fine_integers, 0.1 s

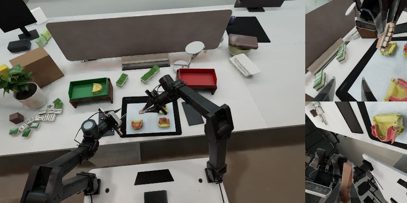R 315 16 171, -21 84 -51, -45 -54 -71, 14. L 318 138 163, 69 -71 -14, -67 -56 -50, 34. Camera -86 -1 887, 53 -3 -84, -9 -100 -2
31522,1613,17140,-21089,3775,5075,1392,31849,13847,16260,17697,-13760,19386,3366

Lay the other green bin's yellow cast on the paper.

32179,1152,16971,-21467,2333,4092,998,33732,16257,16346,19322,-12363,18885,7366
